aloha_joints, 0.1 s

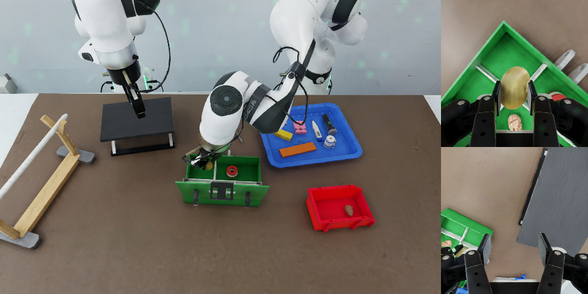R joints 6 -15 11 -123 5 108 81, 451 -246 248, 0 4 -100, -90 -44 -1, 60. L joints -39 35 -5 -81 -11 112 109, 528 -53 83, -18 -14 -97, -60 80 0, 32. Camera 1034 -25 847, -60 1 -80, 1 100 1
[-0.675, 0.606, -0.093, -1.405, -0.189, 1.961, 1.906, 0.37, 0.103, -0.266, 0.189, -2.149, 0.087, 1.890, 1.413, 0.68]

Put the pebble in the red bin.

[-0.681, 0.474, -0.004, -1.464, -0.173, 1.914, 1.573, 0.00, 0.170, -0.096, 0.229, -2.097, 0.118, 2.016, 1.214, 0.69]
